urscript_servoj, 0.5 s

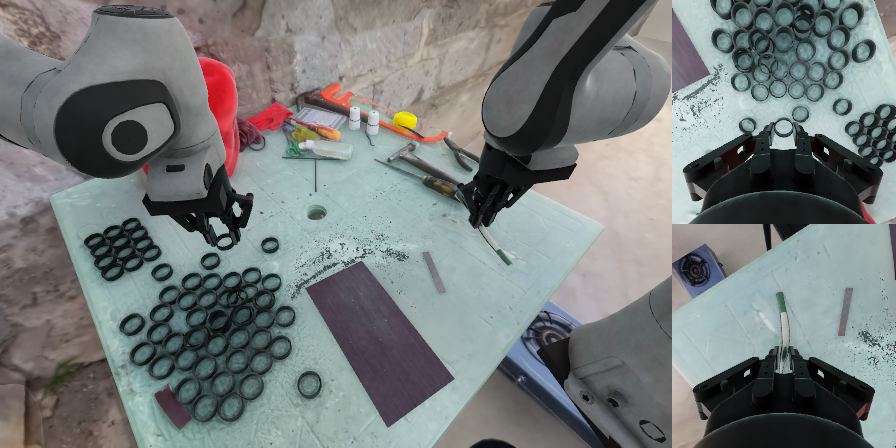R joints -21 -5 33 -172 14 164 138, 286 -357 49, -7 1 -100, 9 100 0, 16. L joints -27 14 -10 -143 7 157 101, 368 107 55, 0 0 -100, 17 99 1, 29. Camera -29 20 464, 66 -19 -73, -28 -96 0
servoj([-0.3655, -0.0812, 0.5695, -3.0026, 0.2374, 2.8596, 2.4142]) # right
rq_move(207) # right
servoj([-0.4768, 0.2498, -0.1782, -2.4974, 0.1304, 2.7447, 1.7578]) # left
rq_move(168) # left

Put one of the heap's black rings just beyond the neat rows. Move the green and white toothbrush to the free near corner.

servoj([-0.3549, -0.1868, 0.5101, -3.0037, 0.2910, 2.7549, 2.3128]) # right
rq_move(255) # right
servoj([-0.3429, 0.2543, -0.1527, -2.4898, 0.1042, 2.7402, 1.9441]) # left
rq_move(255) # left
